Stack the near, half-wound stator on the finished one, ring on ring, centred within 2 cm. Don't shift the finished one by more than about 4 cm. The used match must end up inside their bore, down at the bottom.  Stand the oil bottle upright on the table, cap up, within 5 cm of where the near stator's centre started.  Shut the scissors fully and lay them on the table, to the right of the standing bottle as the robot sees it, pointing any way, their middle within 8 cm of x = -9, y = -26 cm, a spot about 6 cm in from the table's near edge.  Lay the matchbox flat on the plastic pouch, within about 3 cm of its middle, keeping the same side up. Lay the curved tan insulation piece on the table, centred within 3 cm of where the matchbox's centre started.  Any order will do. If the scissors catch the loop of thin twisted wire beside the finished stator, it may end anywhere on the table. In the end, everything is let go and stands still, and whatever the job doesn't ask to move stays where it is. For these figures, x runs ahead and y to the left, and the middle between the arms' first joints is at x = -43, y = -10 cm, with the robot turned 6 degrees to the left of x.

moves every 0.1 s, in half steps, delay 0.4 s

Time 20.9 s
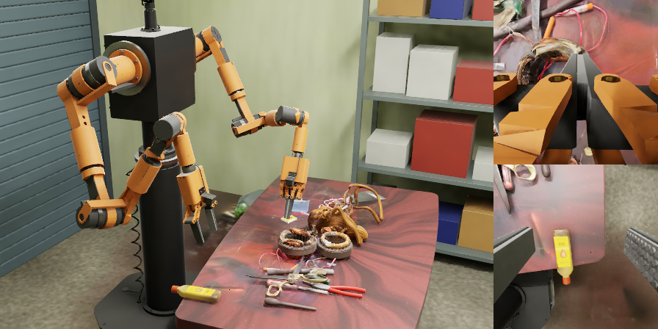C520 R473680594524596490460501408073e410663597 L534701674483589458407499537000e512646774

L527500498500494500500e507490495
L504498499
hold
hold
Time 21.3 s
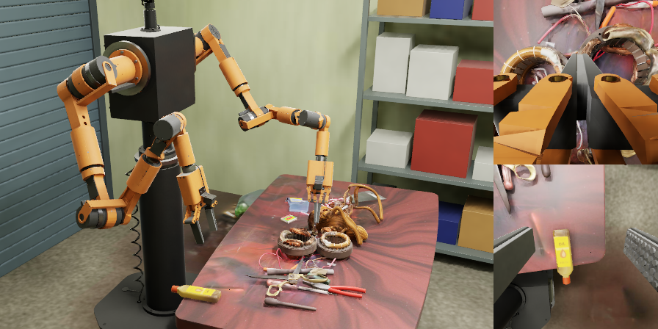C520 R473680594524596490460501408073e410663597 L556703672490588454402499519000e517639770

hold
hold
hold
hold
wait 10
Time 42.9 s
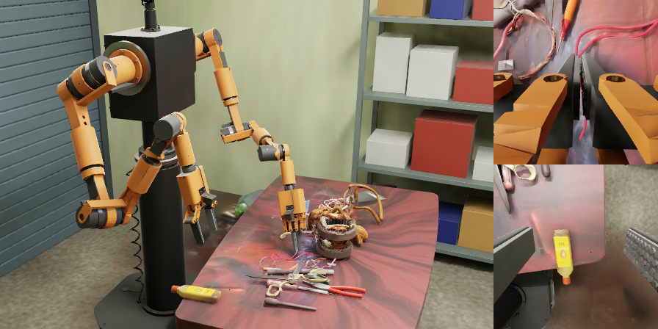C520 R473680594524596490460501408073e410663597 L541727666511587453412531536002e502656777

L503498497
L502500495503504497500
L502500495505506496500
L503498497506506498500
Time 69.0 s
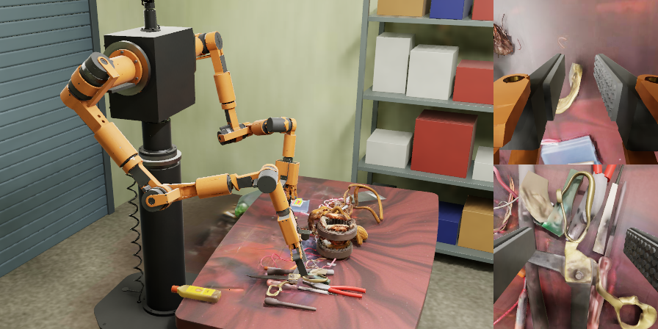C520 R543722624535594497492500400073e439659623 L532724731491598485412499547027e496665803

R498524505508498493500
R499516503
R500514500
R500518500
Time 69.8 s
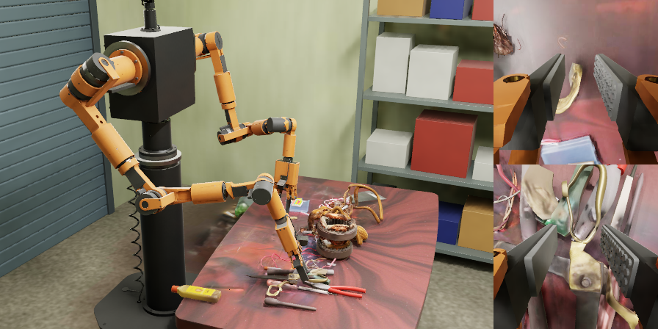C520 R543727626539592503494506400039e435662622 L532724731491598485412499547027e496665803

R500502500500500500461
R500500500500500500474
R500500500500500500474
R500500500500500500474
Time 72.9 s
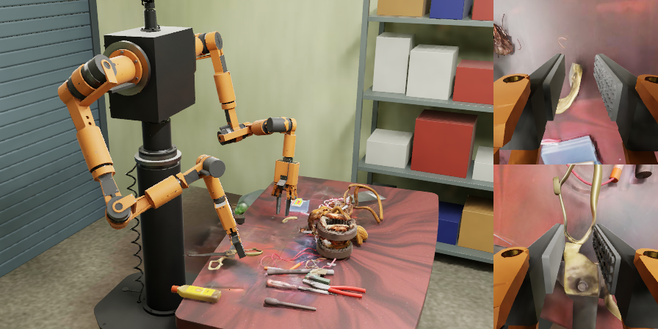C520 R494724654534594505513501401026e411666601 L532724731491598485412499547027e496665803

L488508474496494501500e488506490
L450522405484482504500e455518465
L408528331470472505500e416528439
L376514286461466510500e391528423
L371488283458462513500e388518422
L390466317462468514500e401508434
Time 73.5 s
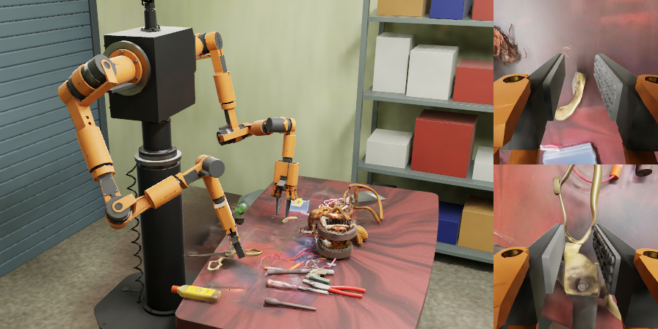C520 R494724654534594505513501401026e411666601 L532723728491598483411500545027e496665802

L430470385476482511500e437500457
L473486457491494503500e475500484
L495498493
hold
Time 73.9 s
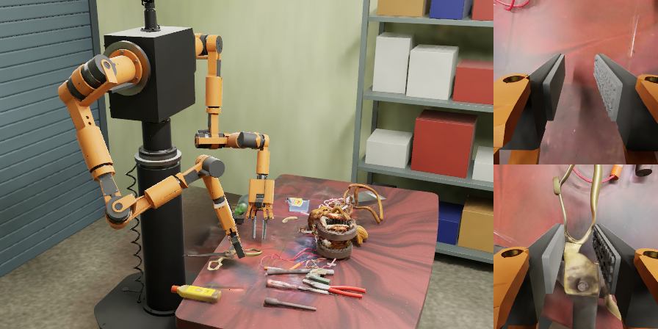C520 R494724654534594505513501401026e411666601 L506725682493588453401501516027e474670787

hold
hold
L498504501
L496508501
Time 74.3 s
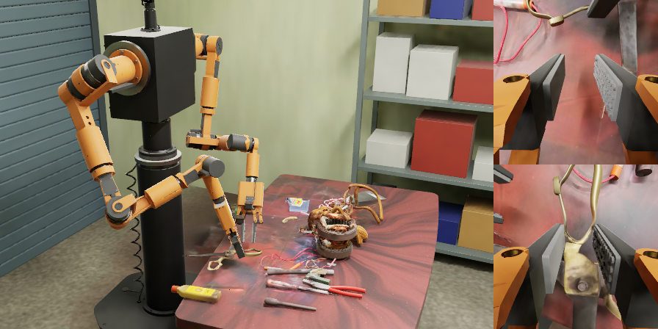C520 R494724654534594505513501401026e411666601 L500721672493584446401499511027e467670782

L492514501e529502526
R500502500 L490518502e537504531
R502502499500504500490 L493522505
R501500497500508500490 L491520503
R502500495500518500490 L491520503
R503500490500530500490 L492522503e512502515
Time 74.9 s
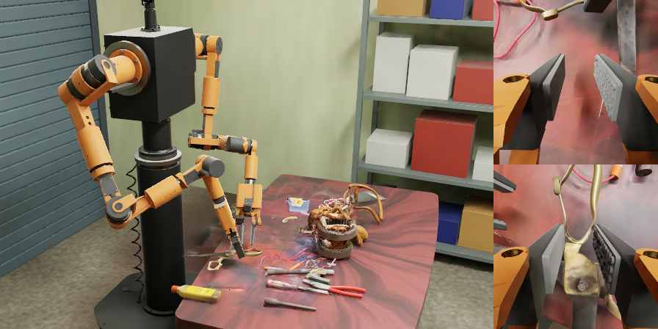C520 R494724654534594505513501401026e411666601 L498723672493584446401499510027e469671784

R500500489500534500490 L496516501e518500515
R500500489499536498490 L498512501
R500502489498534501490 L500506500
R500502489500534500490
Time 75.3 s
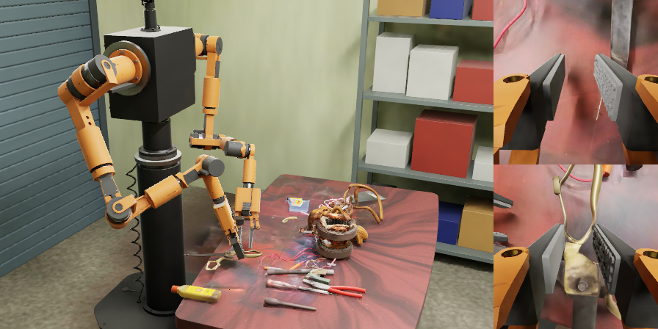C520 R494724652534594501502501400026e411667603 L497728672493584446401499511027e470671787

R498500488500536500490
R496500489500536500490
R497500491500534500490
R497500491500534500490 Le510498505
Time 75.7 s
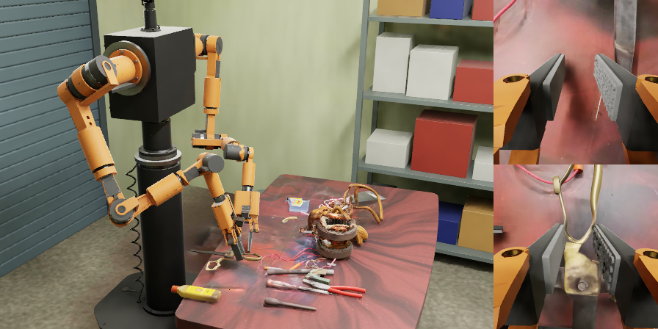C520 R494724650533594493479500402026e411669609 L496730673494584446401499511027e472672788

R497500491500536500490 Le511498507
R495502491500536500490
R493504492500534500490
R492506490500534500490
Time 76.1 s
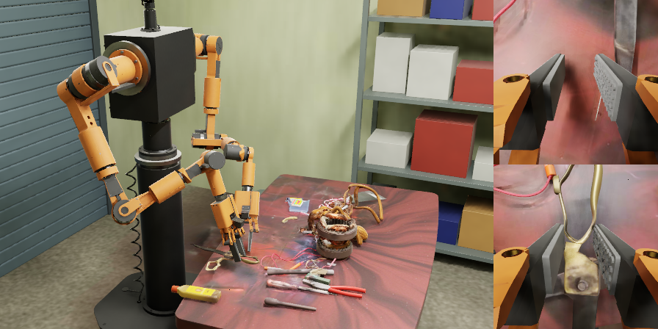C520 R494724647530594483451500413026e411671617 L496730673494584446401499511027e472672789

R492510490500536500490
R493514492500536500490
R492516495500534500490
R489514493500534500490
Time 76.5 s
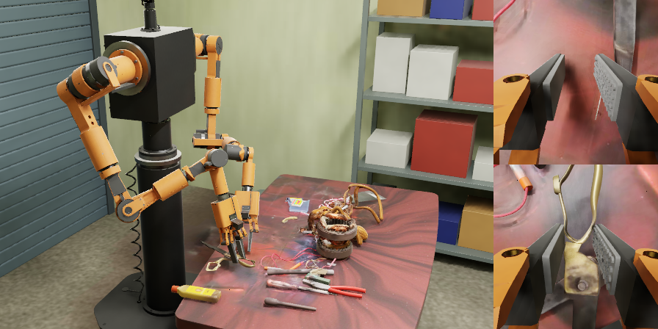C520 R493724645525594475429500430026e413672624 L496730673494584446401499511027e473671789

R489514493500536500490
R490516495500536500490
R488514496500534500490
R488510496500536500490
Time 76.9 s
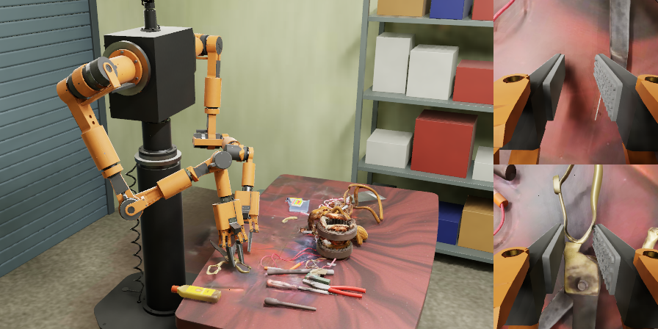C520 R491727643518594470414500448026e413672630 L496730673494584446401499511027e473671789

R489508498498532501490
R489508500498528501490
R494506500500518500490
R498506501500506500490
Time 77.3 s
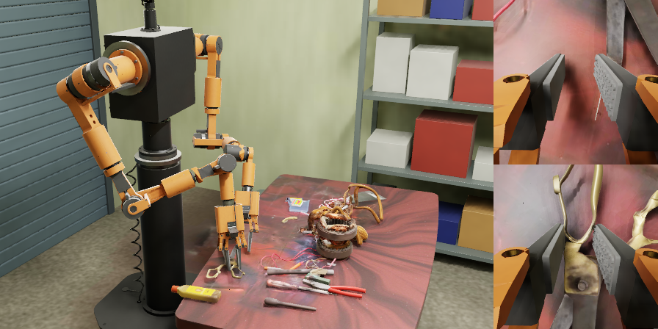C520 R489730641509594466403501477026e415672637 L496730673494584446401499511027e473671789

R500504500500502500514
R500500500500502500509
R500500500500502500508 L500496500
R502500499 L500494500
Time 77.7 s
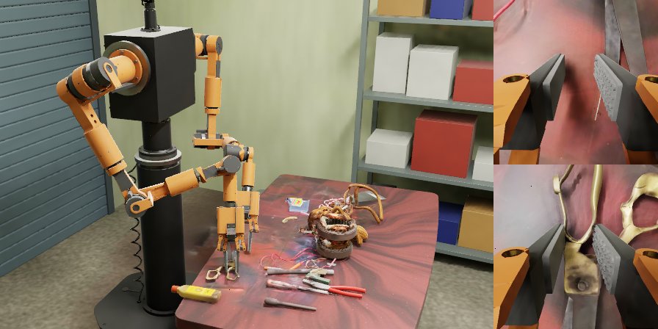C520 R487732641503593465400500493026e416671641 L496730673493584446401499511027e473671789

R502492499 L502490499
R500486500 L502488499
R500482500 L503486501
R500478500 L503486501
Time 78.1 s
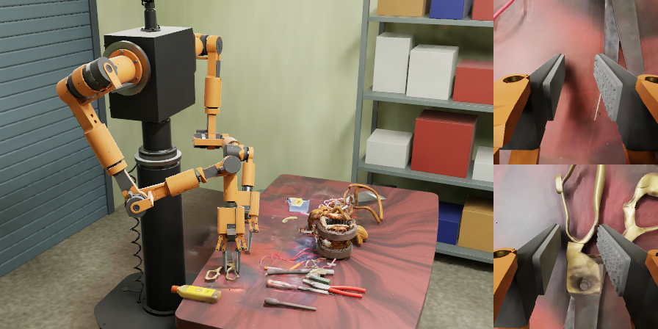C520 R487732641503594465400500494033e416671641 L496730673493584446401499511027e473671789

R502476499500500500527 L502486499
R502476499500500500527 L502486499
R500480500500500500517 L502490499
R500486500 L502494499
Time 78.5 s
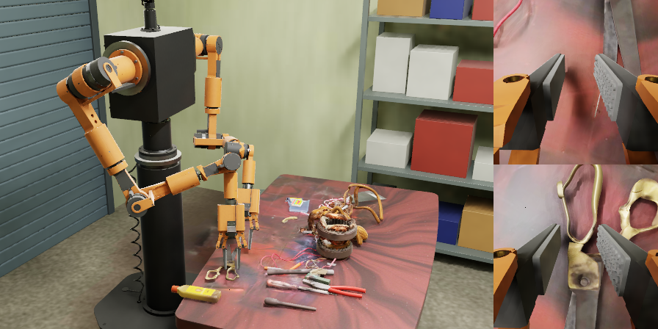C520 R487729641502594465400501495033e417671641 L497728673493584446401499511027e474671789

R499494498
hold
hold
hold
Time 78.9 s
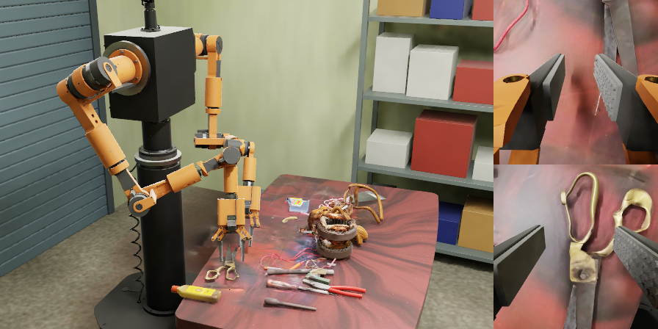C520 R487724641503594465400501494059e419671641 L497726673494584446401499511027e474671789

L494500500500500500535
L490500502500500500535
L482500502500500500523
L475502503500500500506
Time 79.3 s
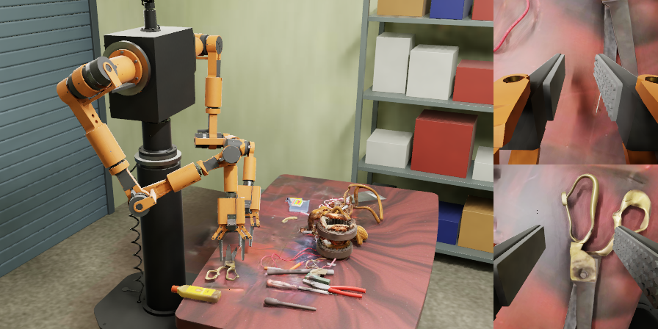C520 R488724641503594465400501494059e419671641 L497725673494584446401499511027e474671788

L474504503
L474502503
L474502503
L475504503
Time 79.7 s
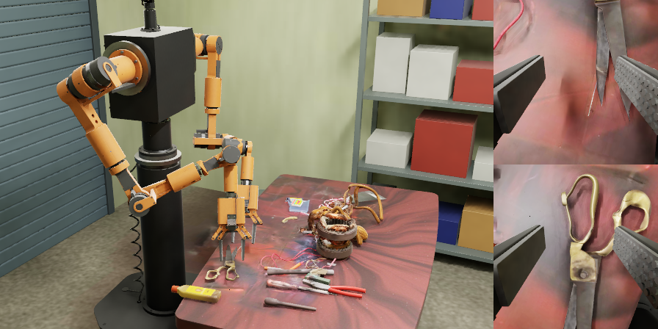C520 R487724641503594465400501494059e419671641 L495725673494584446401499511061e473671789

L481510501
L487514500
L494516500e482502498
L500520500e484502497
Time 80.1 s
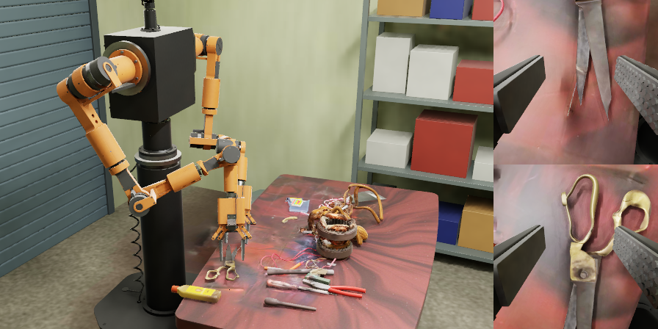C520 R488724641503594465400501494059e419671641 L489726674493584446401499511061e469672790

L500514500
L500508500
L500510500
L501506502500500500493
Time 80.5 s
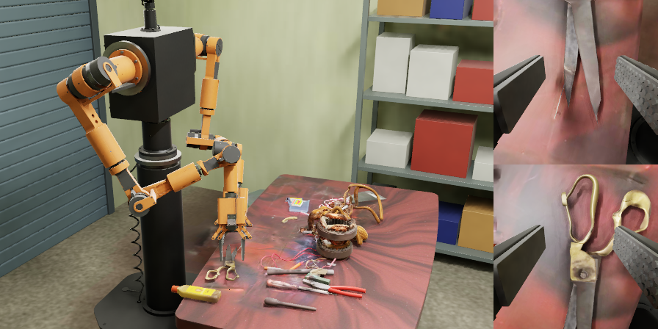C520 R488724641503594465400501494059e419671641 L486728674493584446401499511061e466673790

L500502500500500500493
L500500500500500500486
L500500500500500500486
L500500500500500500486
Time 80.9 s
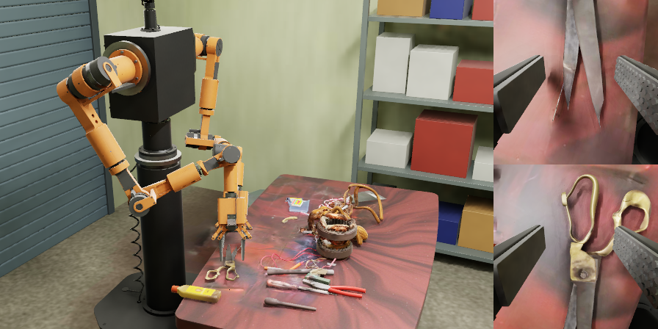C520 R488724641503594465400501494059e419671641 L486730673493584446401499511060e465673790

L500500500500500500486
L500500500500500500486
L500500500500500500486
L500500500500500500486
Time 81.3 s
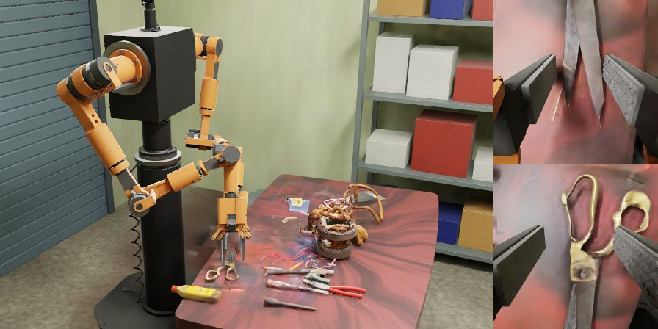C520 R488724641503594465400501494059e419671641 L486730673493584446401499511040e465673790

L500500500500500500490
L500500500500500500491
L500500500500500500493
L500500500500500500493
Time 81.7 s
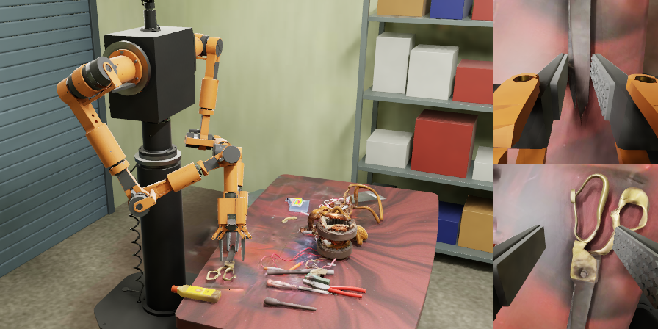C520 R488724641503594465400501494059e419671641 L486730673493584446401499511020e465673790

L500500500500500500519
L500500500500500500519
L500500500500500500515
hold
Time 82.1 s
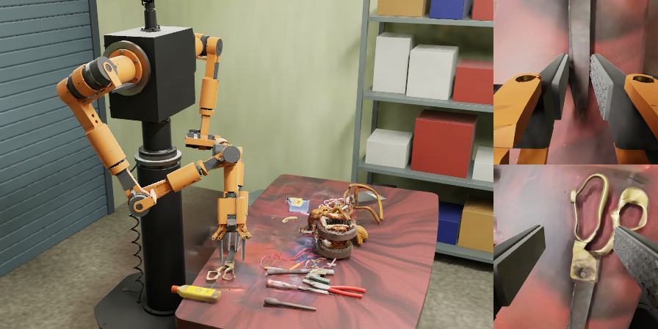C520 R488724641503594465400501494059e419671641 L486730673493584446401499511020e465673790

hold
hold
hold
L500494500
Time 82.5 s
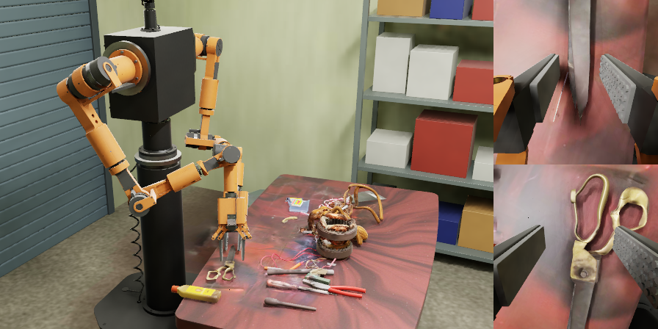C520 R488724641503594465400501494059e419671641 L486730673493584446401499511037e465673790

L500490500
L500484500
L500476500
L500476500
L500476500
L500480500
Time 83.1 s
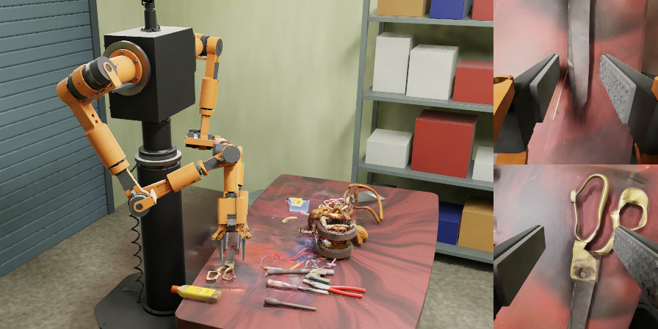C520 R488724641503594465400501494059e419671641 L486730674493584446401499511037e465673790

L500486500
L500494500
hold
hold
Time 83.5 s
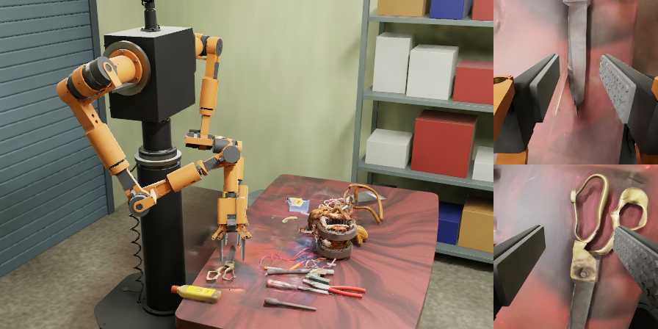C520 R488724641503594465400501494059e419671641 L486725674493584446401499511037e465673789

hold
L519504516501496502500e506502511
L571508559504486505500e526502535
L635506612507474506500e548502567
L682490652507466506500e566496593
L704462676503462503500e573488605
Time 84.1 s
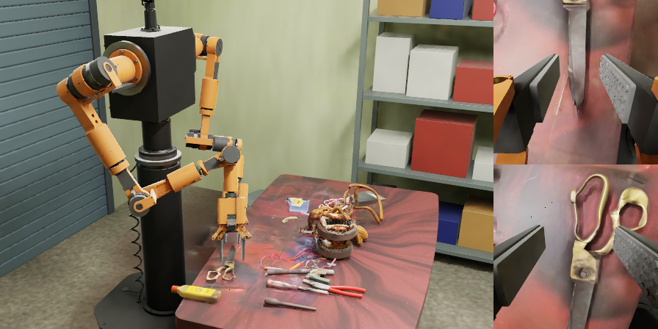C520 R488724641503594465400501494059e419671641 L487723675493584446401498510037e466673791

L703430679499464496500e572478608
L678412664497468492500e564472598
L635414629497476491500e551472575
L580440579497488492500e530480546
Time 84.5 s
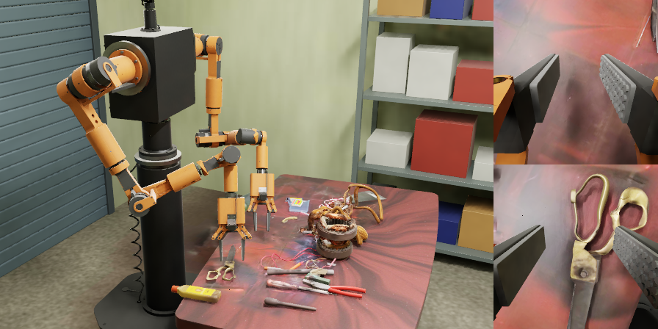C520 R488724641503594465400501494059e419671641 L518722700500586448401494489037e476672805

L528476530e513492517
L504496505
hold
hold
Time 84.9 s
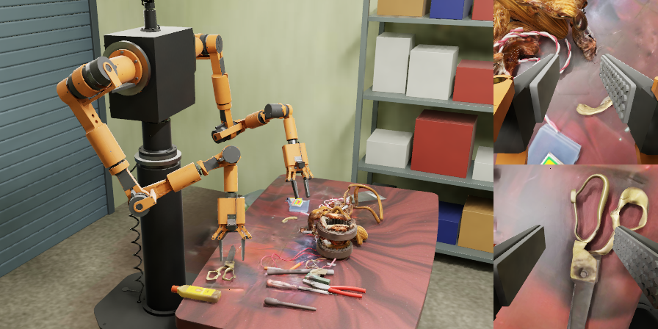C520 R488724641503594465400501494059e419671641 L552705732516584448405499468037e488668823

hold
R495502491502494499500e490504489
R480506469504478499500e458514460
R461508446506460498500e421520429
R446502435505448496500e395516411
R437488438500444496500e385506408
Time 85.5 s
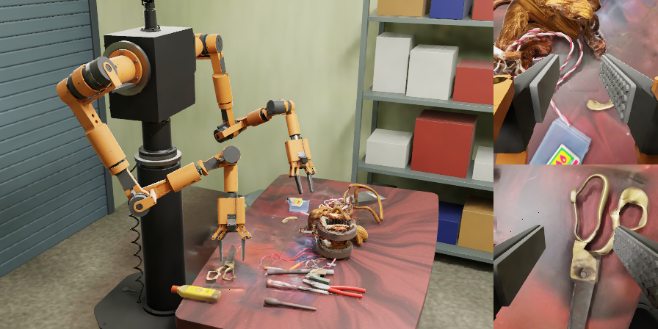C520 R488723641503594465400501493059e417671639 L555703734517584448405499467037e489667825

R440482452497450497500e399496422
R460486472497468497500e434494450
R483496487499488498500e471496479
R495500498
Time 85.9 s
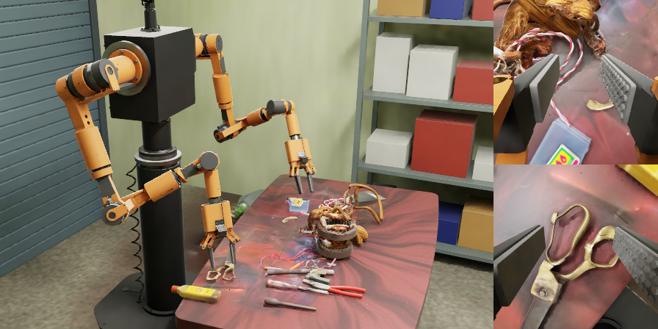C520 R481723632514595471406504466059e404674628 L555703734517584448405499468037e489667825

hold
hold
hold
R497504492498494501500e491498493
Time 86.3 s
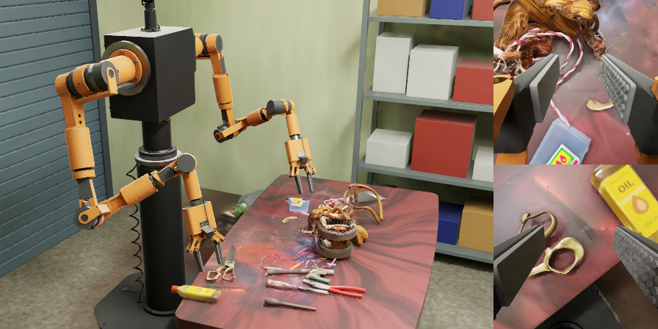C520 R472721625523594474418505443059e389673616 L554703734517584448405499468037e489667825

R489512476497482499500e463492469
R474520458495466498500e427480440
R461522446492454496500e401464422
R453514447492448496500e389448413
R448504453492448496500e393436414
R450496463494452496500e405430422
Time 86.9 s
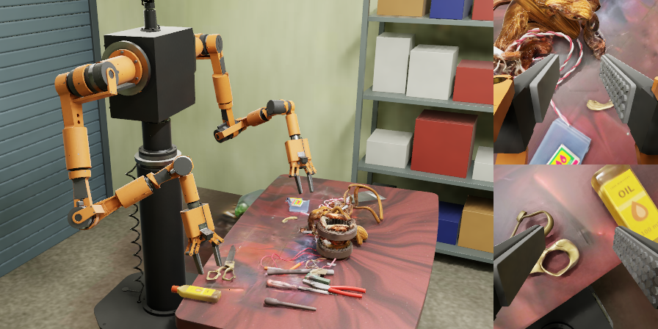C520 R471722622527593476425505434059e383671611 L554703734517584448405499468037e489667825

R456492474495462498500e427438440
R473494484496478500500e458460467
R489498493497492499500e484484487
hold
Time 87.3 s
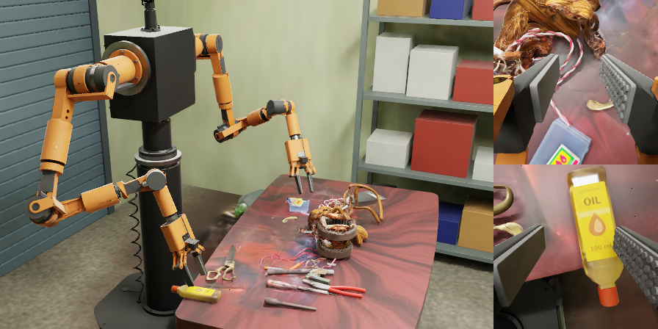C520 R462724613538591484457502410059e363661595 L554703734517584448405499468037e489667825

hold
hold
hold
R502504499500500500507
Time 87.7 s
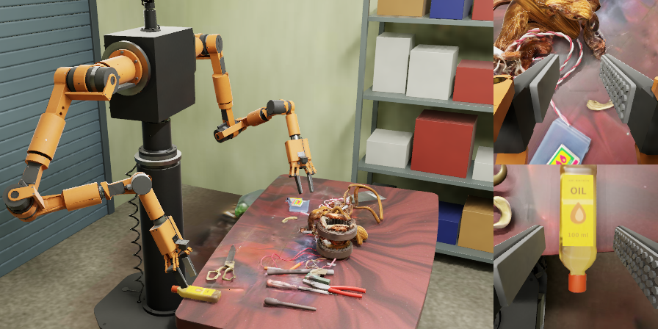C520 R457723610541590487470500405059e354653588 L554703734517584448405499468037e489667825

R506510498500500500507
R508518499500500500505
R510522498
R510522498
R509522497
R506514498
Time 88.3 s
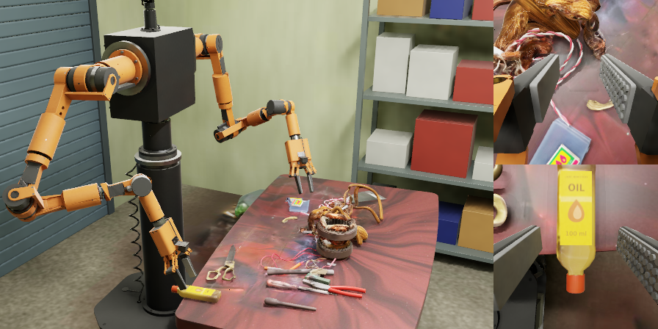C520 R457725609541590487470500405064e354653588 L554703734517584448405499468037e489667825

R506512498e497508516
R508516499e498510518
R506512500
R504508499
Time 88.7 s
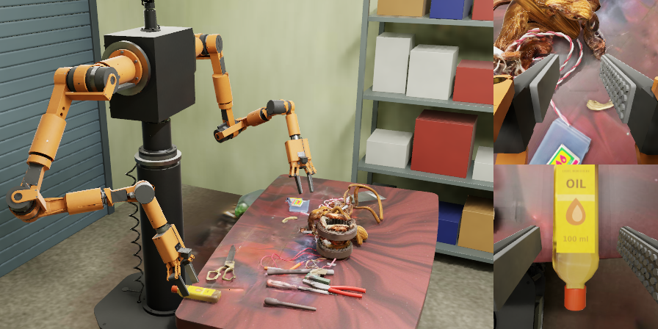C520 R459729609541590487470500405065e354654589 L554703734517584448405499468037e489667825

R504508499
R502504499500498500493
R500500500500498500493
R500500500500500500486
